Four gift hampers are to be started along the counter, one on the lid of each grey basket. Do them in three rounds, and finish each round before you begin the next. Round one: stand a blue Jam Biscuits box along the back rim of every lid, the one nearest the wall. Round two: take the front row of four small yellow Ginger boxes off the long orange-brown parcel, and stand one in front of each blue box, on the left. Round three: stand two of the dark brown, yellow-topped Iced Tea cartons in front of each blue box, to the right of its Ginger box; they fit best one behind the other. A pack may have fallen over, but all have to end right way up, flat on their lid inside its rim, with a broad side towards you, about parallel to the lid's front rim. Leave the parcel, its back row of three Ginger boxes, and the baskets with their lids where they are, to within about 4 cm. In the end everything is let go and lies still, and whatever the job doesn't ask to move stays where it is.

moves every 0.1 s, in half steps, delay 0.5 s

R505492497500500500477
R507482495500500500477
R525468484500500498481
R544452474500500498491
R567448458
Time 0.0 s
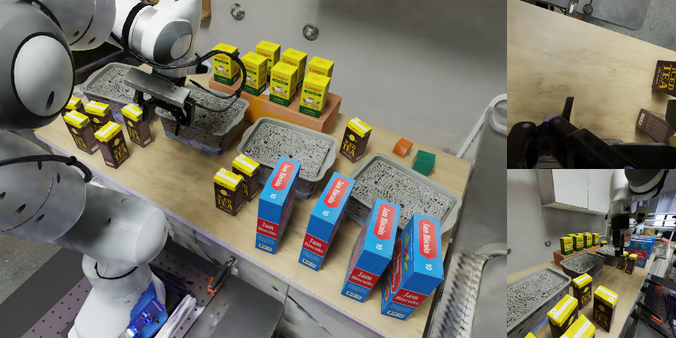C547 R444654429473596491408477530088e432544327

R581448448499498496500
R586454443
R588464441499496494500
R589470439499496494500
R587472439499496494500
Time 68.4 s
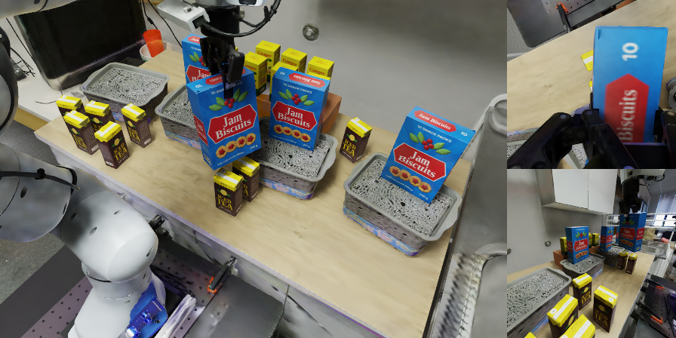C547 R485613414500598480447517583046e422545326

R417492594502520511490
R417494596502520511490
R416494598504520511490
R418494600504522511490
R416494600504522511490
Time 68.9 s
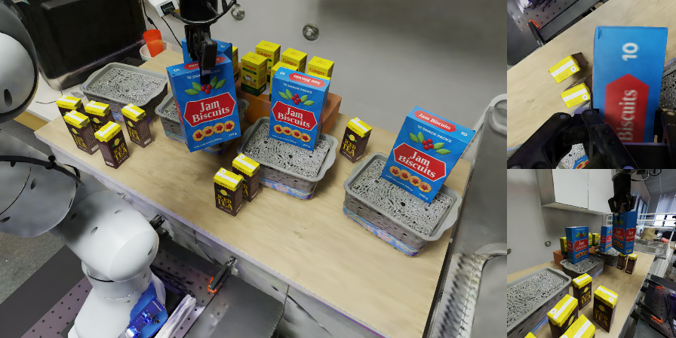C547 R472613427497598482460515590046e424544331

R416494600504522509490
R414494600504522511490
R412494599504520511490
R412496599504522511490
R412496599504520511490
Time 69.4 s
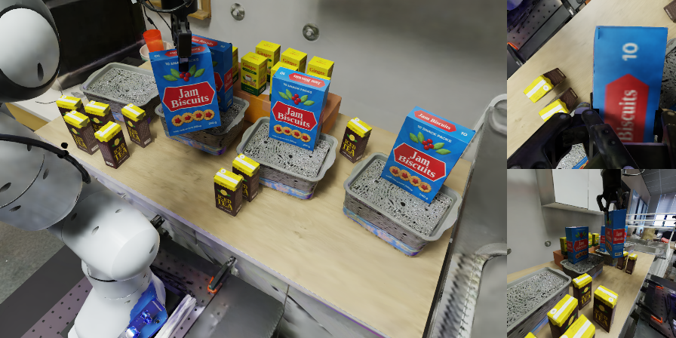C547 R460613440494599484473513595046e427543337

R412496599504522513490
R410496599504522513490
R412496599504522513490
R412496601504520513490
R414498602504520513490
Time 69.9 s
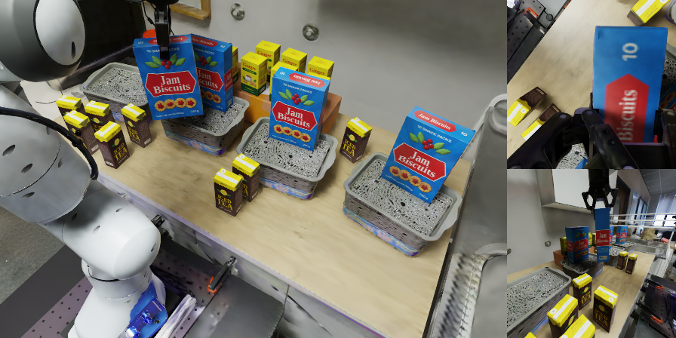C547 R448614454493599488487511599046e430543344

R416498600504520511490
R421500603502518509490
R425502604503518507490
R429504607503518507490
R429506609503518507490
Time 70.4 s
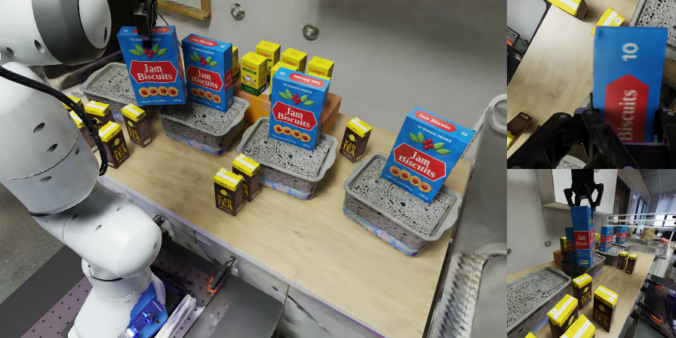C547 R435615468490599493501507600046e434544353

R430508609501518506490
R430508609501518506490
R430512611503518507490
R430514611503518507490
R431516607503516507490
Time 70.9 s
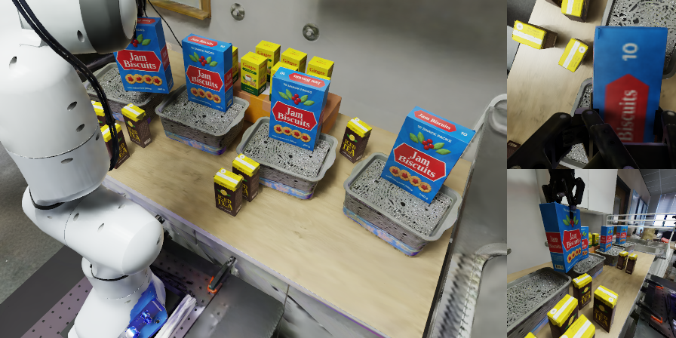C547 R424615482488599498513504599046e438547364

R446514583501512506490
R451518576501510506490
R459518567499510506490
R461518564499510504490
R463518556499508504490
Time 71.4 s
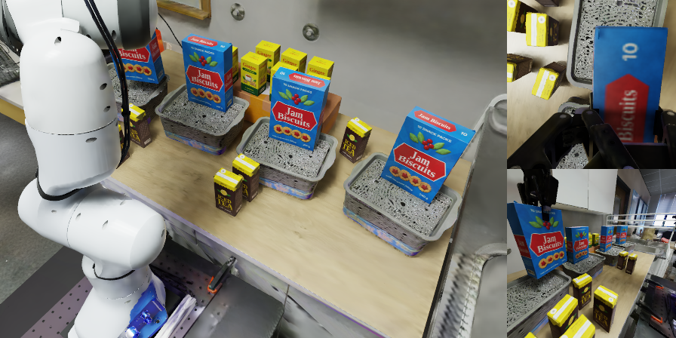C547 R414617498489599502525501597046e440552377

R467522547499506504490
R471522537
R476522532
R476520530500504502490
R476520528
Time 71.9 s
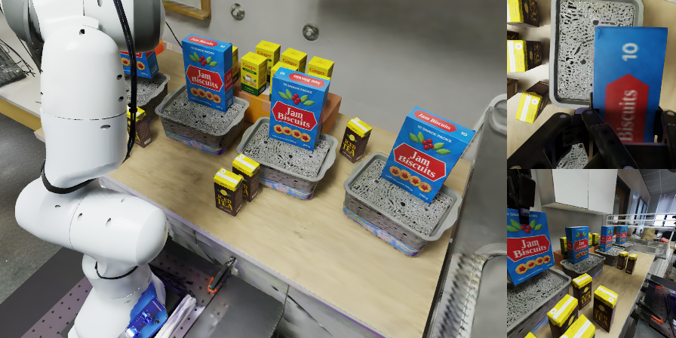C547 R408619508488599504532500595046e440558387

R476522528
R477520526
R479516523
R482514521
R484510517
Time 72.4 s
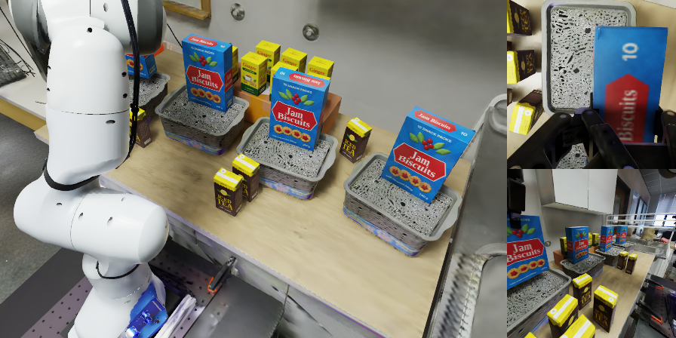C547 R406622512488599505534500594046e439562392

R485508515
R485508515
R483508515
R485510513
R488508508
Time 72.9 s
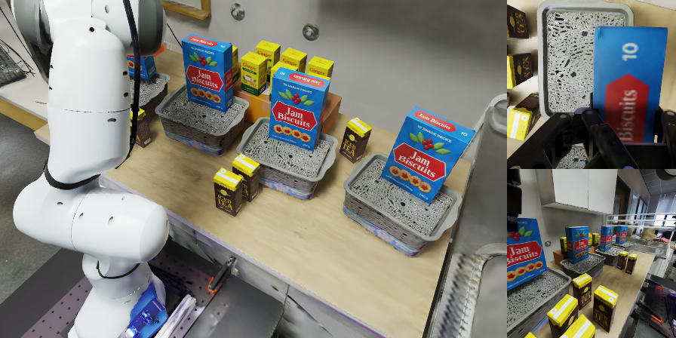C547 R404624514488599505535499594046e439563393

R495504505
hold
R501496496
R501496494
R500496492
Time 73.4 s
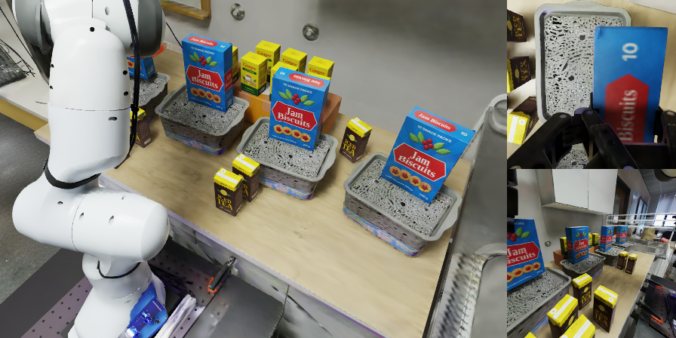C547 R403625515488599505535499594046e438564395

R500498490
R500498492
R500498492
R499498494
R499498494
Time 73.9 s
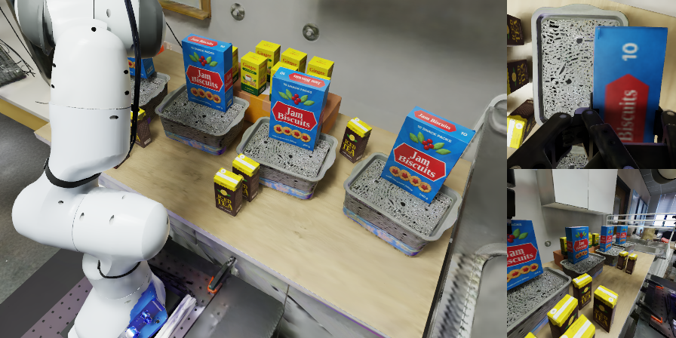C547 R403625517487599506535499594046e438566396

R499498496
R499498496
R499498496
R499500496
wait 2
R500502498
R502502498
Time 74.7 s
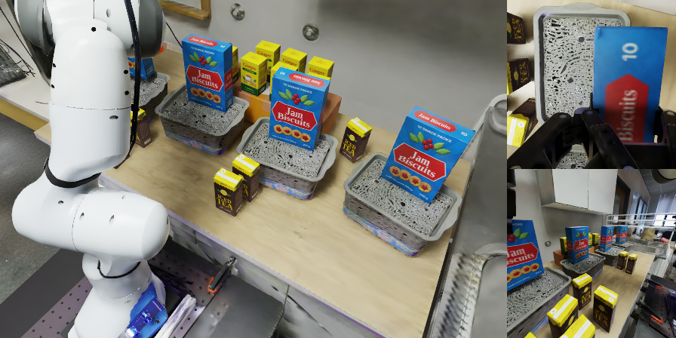C547 R403625516487599505535500594046e438566396

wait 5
R503504505500502502490
R504508509
R504518509
R502524509
R499528508
R496522509
R496522511
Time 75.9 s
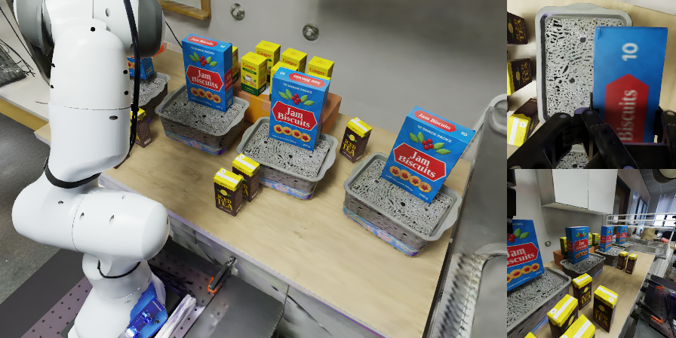C547 R403625516487599505535500594046e438565396

R495520513
R497522514
R497522514
R498518512
R496512511
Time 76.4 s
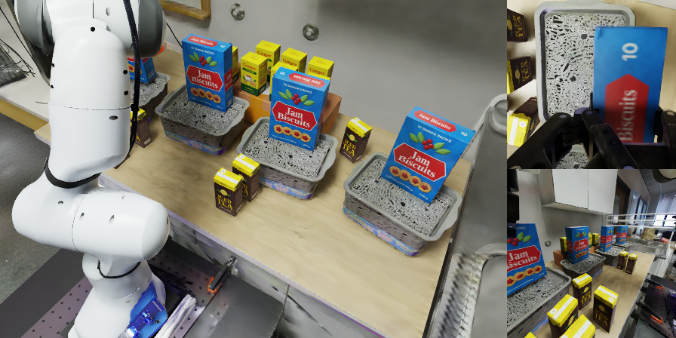C547 R403628515487599503536501593046e438565396

R496506511
R495504513
R495502513
R496502511
R497504507
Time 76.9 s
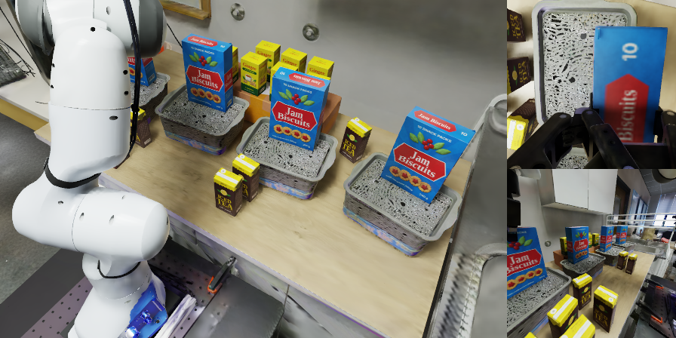C547 R403631515488599503536502593046e438565396

R497504506
R497504504
R497504504
hold
hold
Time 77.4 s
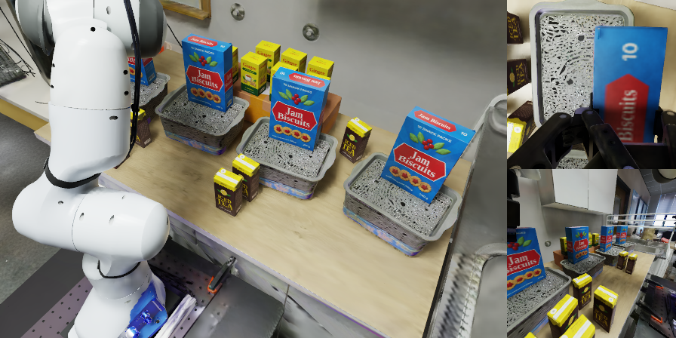C547 R403631516487599504536501593046e438565396

hold
hold
hold
hold
hold
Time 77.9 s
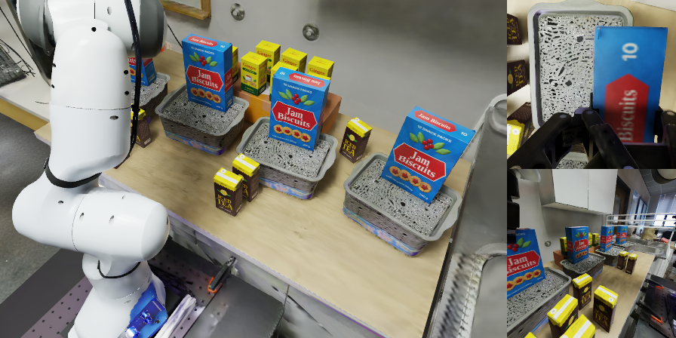C547 R403632517486599505536501593046e438566396

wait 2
R500498502498502502528
R500498500498502502528
R500500498498500500528
R501500496498500500520
R501506492496500499510
R501508492
R501508494
R500506498
hold
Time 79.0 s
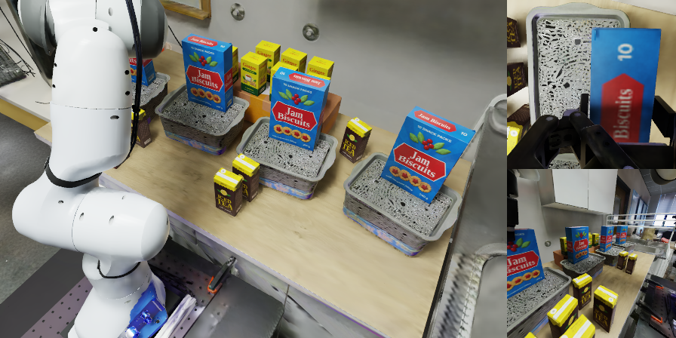C547 R403631518486599506536500593068e439566397

hold
hold
hold
hold
R500488500
